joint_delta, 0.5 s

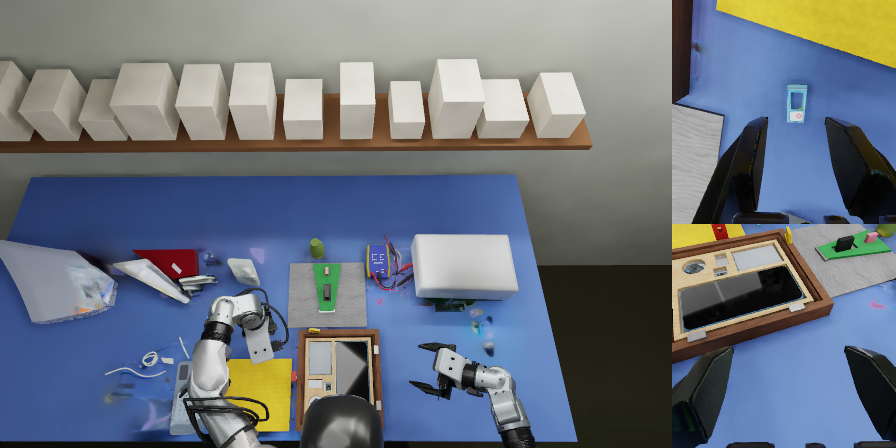R joints -4 -64 -1 -11 38 5 64, 226 -156 94, 26 82 -50, 95 -31 -1, 75. L joints -89 58 -86 46 11 -68 -66, 291 210 41, -9 -2 -100, -30 95 1, 37. Camera 49 15 1095, 46 2 -89, 4 -100 -1

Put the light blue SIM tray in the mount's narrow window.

R500500500500500500500501 L531480505511561517557499
